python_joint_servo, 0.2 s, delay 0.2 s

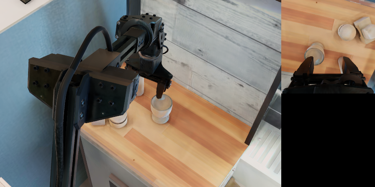R joints 23 32 -5 1 63 8, 360 155 102, 0 1 -100, -24 97 1, 55. Camera 4 -131 659, 47 40 -79, 65 -76 0
arm.servo_j([0.396, 0.555, -0.079, 0.023, 1.102, 0.137])
arm.gripper.move(0.055)

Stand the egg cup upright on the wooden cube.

arm.servo_j([0.319, 0.619, -0.084, 0.019, 1.055, -0.054])
arm.gripper.move(0.056)
